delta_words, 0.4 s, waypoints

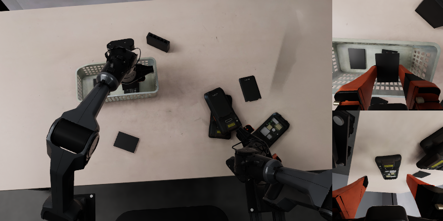R 295 1034 173, 43 83 36, -63 -2 78, 94. L -122 1031 390, -3 99 14, 98 0 17, 52. Camera 1105, 0 96 26, 100 0 0

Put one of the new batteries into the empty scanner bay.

R left 34 up 27 away 13 tipaway 7 cw 17 tipleft 14 open 1 L right 4 up 41 away 7 tipaway 11 ccw 3 tipright 3 close 20
